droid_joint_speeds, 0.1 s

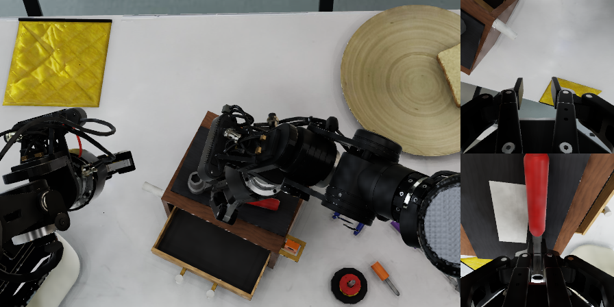R joints 99 -7 -30 70 -82 24 21, 405 20 156, 14 43 -89, -95 30 0, 11. L joints -99 41 32 -100 16 -1 32, 430 183 203, 43 -11 -89, -16 97 -19, 38. Camera 101 5 1175, 33 -1 -94, -3 -100 0

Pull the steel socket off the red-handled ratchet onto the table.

[0.00, -0.01, -0.01, 0.00, 0.02, 0.00, 0.01, 1.00, -0.22, 0.00, 0.15, -0.03, -0.75, 0.04, -0.11, 0.57]
